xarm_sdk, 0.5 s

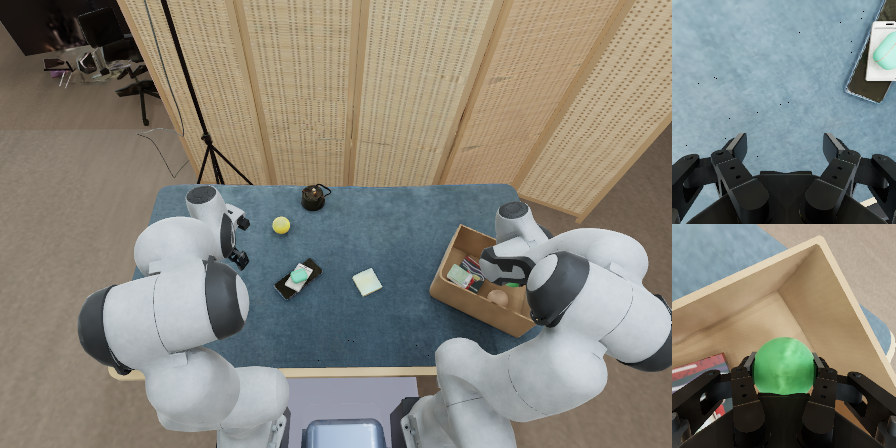R 404 -527 110, -10 -35 -93, -82 -49 28, 50. L 419 352 145, -1 0 -100, -46 -89 0, 78. Camera -136 39 1189, 56 -1 -83, 1 -100 2
right.set_servo_cartesian([404.4, -527.2, 109.5, 163.4, -13.8, -55.1])
right.set_gripper_position(497)
left.set_servo_cartesian([419.0, 352.1, 144.8, 179.8, 0.4, -27.5])
left.set_gripper_position(776)

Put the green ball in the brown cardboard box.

right.set_servo_cartesian([416.7, -540.7, 64.4, 164.1, -15.4, -55.7])
right.set_gripper_position(98)
left.set_servo_cartesian([419.0, 352.1, 144.9, 179.8, 0.4, -27.5])
left.set_gripper_position(777)
